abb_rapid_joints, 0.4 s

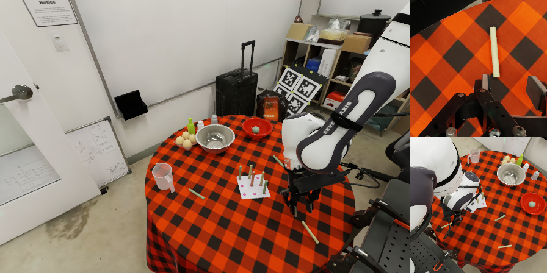R joints -26 33 22 -139 -9 147 36, 364 28 62, -39 18 -90, 53 84 -6, 50. Camera 304 512 709, 59 -52 -62, -69 -73 -4
MoveAbsJ [-26.4,32.9,22.1,-138.7,-9.3,146.5,36.4], vmax, fine, tool0;
g_MoveTo 49.9;

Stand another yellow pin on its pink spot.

MoveAbsJ [-30.7,42.8,23.4,-131.1,-8.4,135.8,26.0], vmax, fine, tool0;
g_MoveTo 50.4;
